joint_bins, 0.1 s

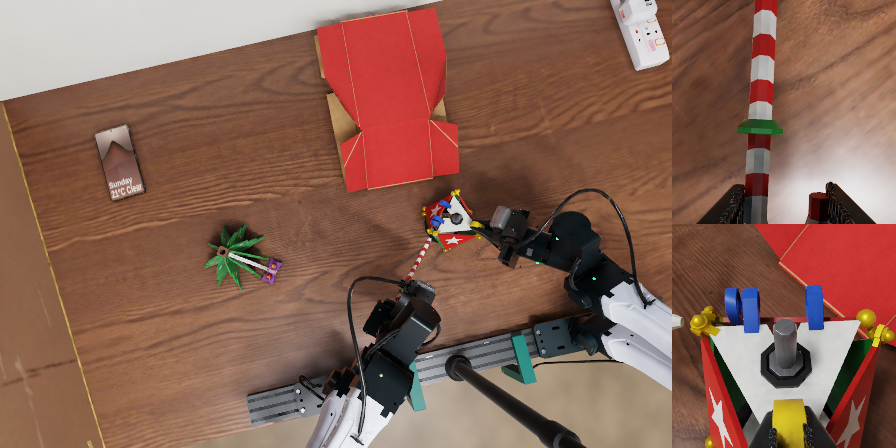R joints 21 65 15 18 -28 -16, 257 -76 114, 54 68 -49, 78 -62 0, 10. L joints -50 47 32 -49 -2 -7, 136 111 103, 32 -29 -90, -66 -75 1, 31. Camera 209 220 1043, 12 -3 -99, -23 -97 0

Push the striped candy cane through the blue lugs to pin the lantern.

128 128 128 129 128 128 0 129 127 126 131 128 129 67
